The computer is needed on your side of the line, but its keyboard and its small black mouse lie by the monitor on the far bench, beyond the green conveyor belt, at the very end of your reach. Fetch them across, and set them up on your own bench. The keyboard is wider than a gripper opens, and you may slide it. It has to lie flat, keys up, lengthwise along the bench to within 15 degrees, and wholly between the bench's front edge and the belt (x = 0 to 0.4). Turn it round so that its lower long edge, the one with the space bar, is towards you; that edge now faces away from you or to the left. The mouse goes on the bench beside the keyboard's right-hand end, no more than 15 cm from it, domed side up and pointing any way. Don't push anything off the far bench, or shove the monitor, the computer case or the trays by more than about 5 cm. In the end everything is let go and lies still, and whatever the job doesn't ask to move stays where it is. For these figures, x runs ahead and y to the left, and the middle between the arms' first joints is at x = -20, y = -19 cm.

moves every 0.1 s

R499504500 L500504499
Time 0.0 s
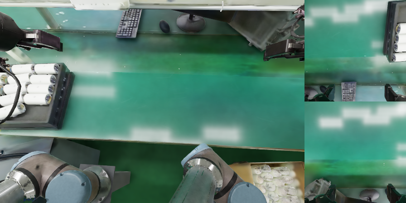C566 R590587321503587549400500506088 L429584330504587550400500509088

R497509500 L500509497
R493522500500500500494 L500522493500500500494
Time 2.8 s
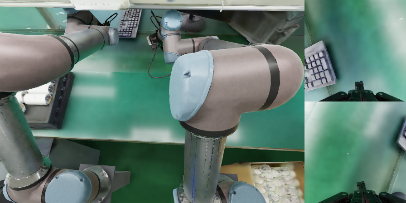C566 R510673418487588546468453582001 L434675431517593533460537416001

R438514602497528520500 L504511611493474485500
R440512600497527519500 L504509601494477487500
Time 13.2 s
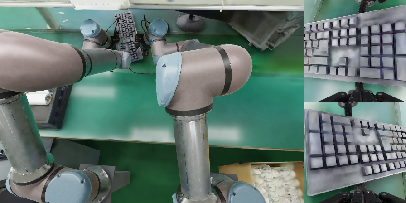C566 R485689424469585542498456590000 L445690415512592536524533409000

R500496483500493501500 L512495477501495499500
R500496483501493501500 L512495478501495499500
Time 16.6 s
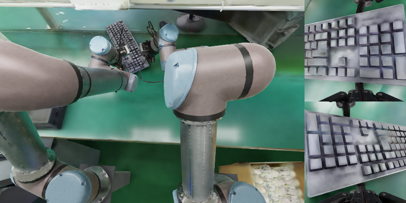C566 R490688410461585534480455587000 L453690392505592538542533415000

R496498497 L506496499
R496498497 L505496500
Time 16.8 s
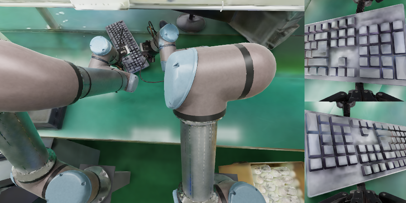C566 R490688410461585534479455587000 L454690392504592538542533415000

R496498497 L505496500
R495498498 L505496501
R495497498 L505496501
R495497498 L505496501
R495497498 L505496501
R495497498 L504496501
R495497498 L504496501
R495497498 L504496501
R495497498 L504496501
R496497497500498501500 L505496499501499499500
R496497496 L506496497
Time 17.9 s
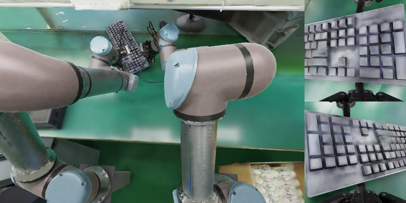C566 R490688410460585534479455587000 L454690392504592538542533415000

R497497493500495501500 L508495492501496499500
R498498491500493501500 L511495487502495499500
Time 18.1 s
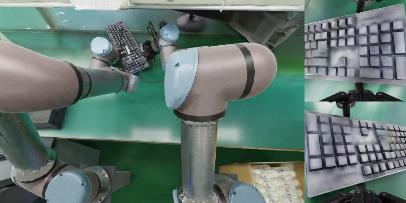C566 R490688409460585534478455587000 L454690391503593538543533416000

R498498491500494501500 L510495489502496499500
R498498490500493501500 L511495487502495499500
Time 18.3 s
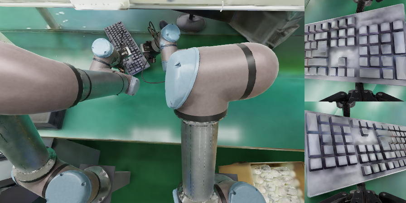C566 R490688408459585533476455586000 L455690389502592538545533417000

R498498489500492501500 L512495485501494499500
R499497487500492500500 L513495483501493499500
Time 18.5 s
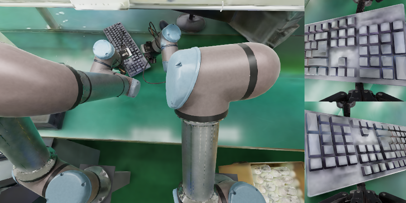C566 R490688407458585532474455585000 L456690387501592538547533418000

R498497489500493501500 L512495485501494499500
R498498488500492501500 L512496484501493499500
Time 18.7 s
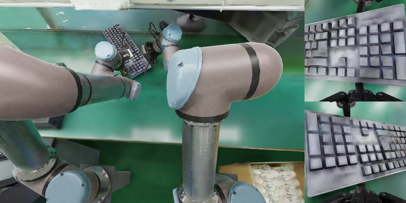C566 R491688406458585531471455585000 L457690385500592538550533420000

R498498488500492501500 L513496483501493499500
R498498487500491501500 L513496482501493499500
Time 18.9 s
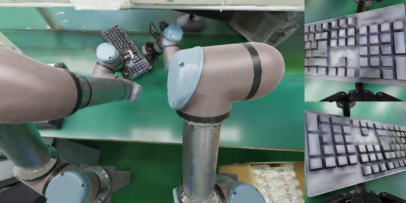C566 R491688405457585529469455584000 L458690383499592538552533421000

R498498488500492501500 L512496484501494499500
R498498487500492501500 L513496484501493499500
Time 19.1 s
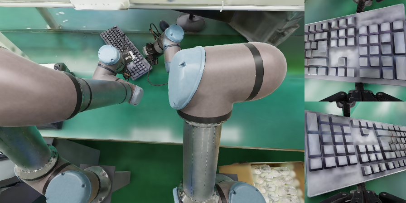C566 R491688404456585528466455583000 L459690381498592538554533423000

R498498487500491501500 L513496483501493499500
R498498486500491501500 L514495482501492499500
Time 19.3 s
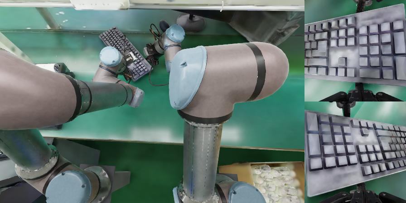C566 R492688403455585527463455581000 L460690379497592538557533425000

R498498487500492501500 L512495484501493499500
R498498487499492501500 L513495483501493499500
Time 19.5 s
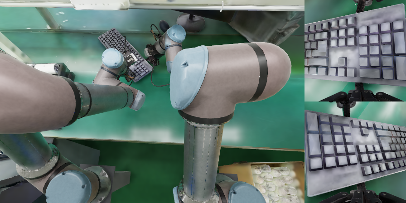C566 R492688401454585526461455580000 L461690377495592538559533427000

R498498486499491501500 L513495483501493499500
R498498486499491501500 L514496482502492499500
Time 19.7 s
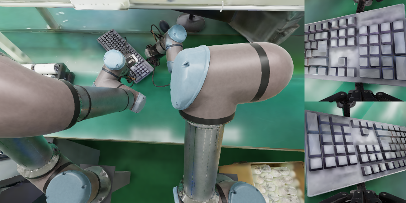C566 R492688400453585524458455579000 L462690374494592538561533428000

R498498487500492501500 L512496485502494499500
R498498487500492501500 L512496484502493499500
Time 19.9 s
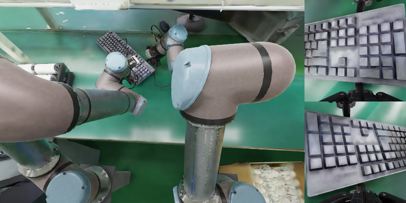C566 R493688399453585522456455578000 L463690372493592538564534431000

R498498486500491501500 L513496483501493498500
R498498486500491501500 L513496482501492498500
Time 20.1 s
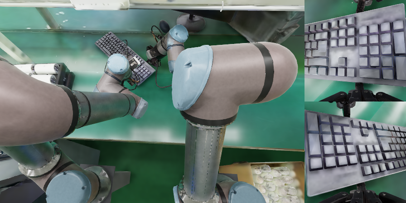C566 R493688398452585521454455577000 L464690371492592538565534432000

R498498487499492501500 L512496485501493499500
R498499487499492501500 L512496484501493499500
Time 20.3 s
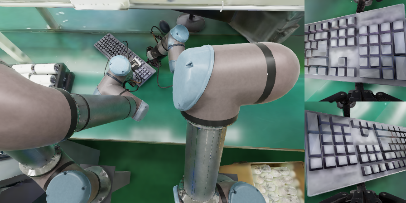C566 R493688396451585519451455574000 L465690368491592538568533435000

R498499486499491501500 L513496484501492499500
R498499485499490501500 L514496482501492499500
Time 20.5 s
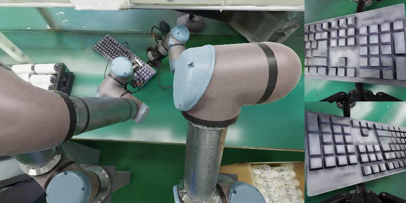C566 R493688395451585517448455573000 L466690366489592537570534437000

R498499487500492501500 L512496486501493499500
R498498487500492501500 L512496485501493499500
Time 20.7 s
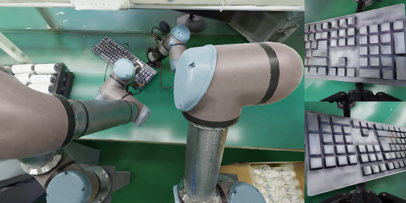C566 R494688394450585516446455571000 L467690363488592537572534439000

R497498486500492501500 L513495484501492499500
R498498485500491501500 L514495483501492499500
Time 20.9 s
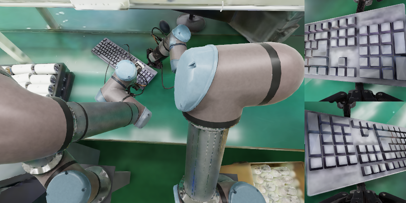C566 R494688393449585514444455569000 L469690361487592536574534442000

R497499487499492501500 L512496486501493499500
R497499487499492501500 L512496486501493499500
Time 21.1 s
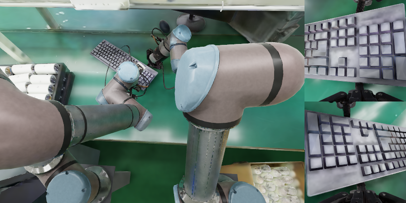C566 R494688391449585513442455567000 L470690359486592536576534444000

R497499486499491500500 L513496485501492499500
R498499485499490500500 L514496483502492499500
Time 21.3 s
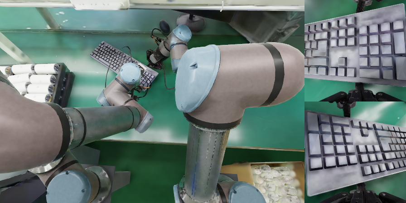C566 R494688390449585511440455566000 L471690358485592535577534446000

R498499487499492500500 L512496487502493499500
R498499486499492501500 L512496486502493499500
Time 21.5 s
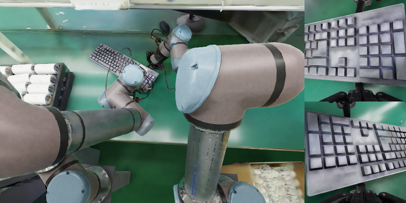C566 R494688389449585509437455563000 L472690355483592535579534449000

R498499486499491501500 L513496485501492499500
R498499484500491501500 L514496484501491499500
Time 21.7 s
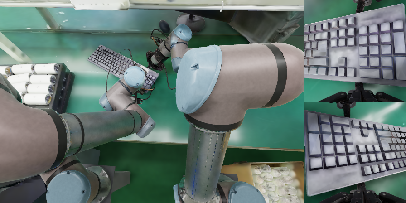C566 R494688387448585507435455561000 L473690353482592535581534452000

R497499487500492501500 L511496487501493499500
R497499486500492501500 L512496486501492499500
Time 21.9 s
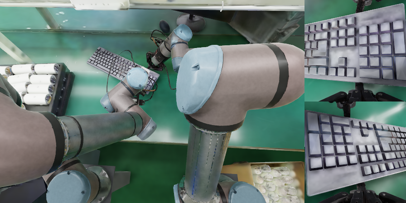C566 R494688386448585506433455559000 L475690351481592534582534455000

R497499485499491501500 L512496486501492499500
R498499484499491501500 L513496484501491499500
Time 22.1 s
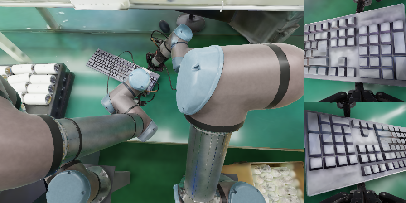C566 R494688385448585505431455557000 L475689350480592533583534456000

R498499483499490501500 L515496483501490499500
R498499482499489500500 L515496482501490499500
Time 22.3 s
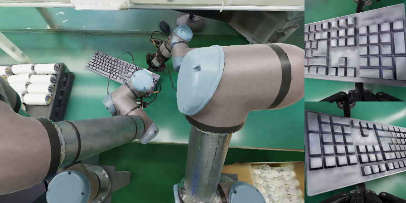C566 R494688384448585502429455555000 L477689348479592533585534460000

R498499482499489500500 L515496482502490499500
R497499482499489500500 L516496482502489499500
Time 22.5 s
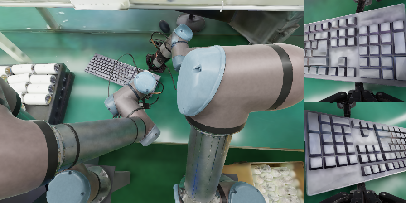C566 R494688381448585499426455551000 L479689345477592531587534464000

R497499482499489500500 L515496483502489499500
R497499483499489501500 L515497484501490499500
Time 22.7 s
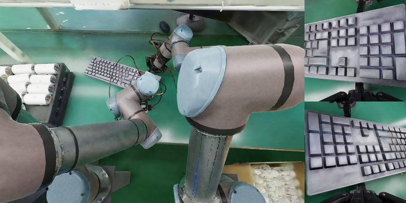C566 R494688379448585497424455548000 L480689342476592531589534469000

R496499486500491501500 L512497488501492499500
R497499487500492501500 L512496490501493499500
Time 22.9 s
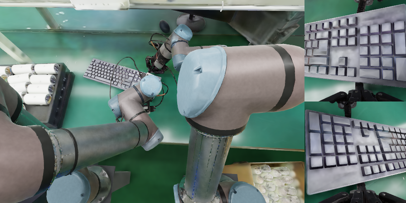C566 R494688378448585495422455545000 L481689340474592530590534472000

R496499487500492501500 L512496490501493499500
R496499487499492500500 L512496491501493499500
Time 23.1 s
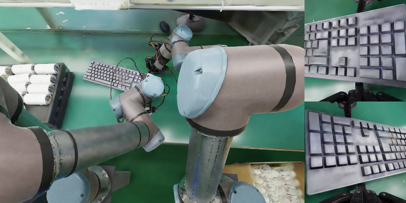C566 R494688377448585494421455542001 L482689339473592529590534474000

R496500487499492500500 L511497491501493499500
R497500488499493500500 L511497493501494499500
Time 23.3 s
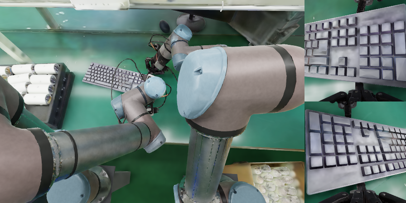C566 R494688376448585492420455540001 L483689337472592528591534477000

R497499489499494500500 L510497494501494499500
R497499489499494500500 L510496494501494499500
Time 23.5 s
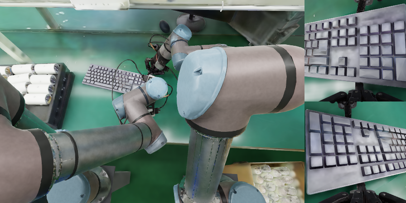C566 R494688375448585491419455538001 L484690336472592527592534479000

R497499490499495500500 L509496495501495499500
R497500490499495500500 L509496495501495499500
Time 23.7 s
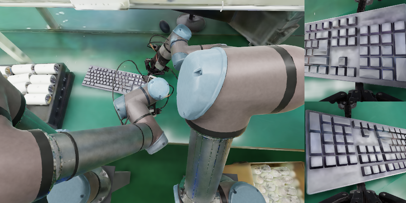C566 R494688374449585490418455536000 L485690335471592527592534481000

R497500491499495500500 L508496496502496499500
R497500491499495501500 L508497497502496499500
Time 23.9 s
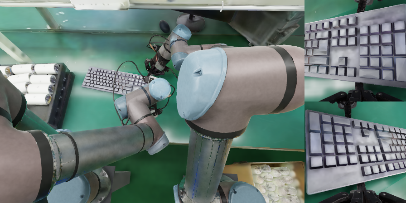C566 R494688373449585488418455535000 L486690334470592526592535483000

R497500492499496501500 L508497497502496499500
R497499492500496501500 L507497498501497499500
